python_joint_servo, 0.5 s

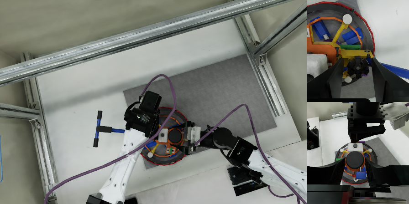R joints 41 72 28 27 -25 -8, 232 -13 151, 38 89 -27, 92 -38 3, 62. L joints -37 114 102 -78 0 -17, 269 93 136, 2 -1 -100, 34 94 0, 51. Camera 233 70 956, 18 -5 -98, -28 -96 0
right.servo_j([0.714, 1.259, 0.492, 0.472, -0.441, -0.146])
right.gripper.move(0.062)
left.servo_j([-0.649, 1.982, 1.778, -1.366, -0.001, -0.291])
left.gripper.move(0.051)

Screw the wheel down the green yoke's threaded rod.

right.gripper.move(0.021)
left.servo_j([-0.633, 1.995, 1.771, -1.359, 0.005, -0.547])
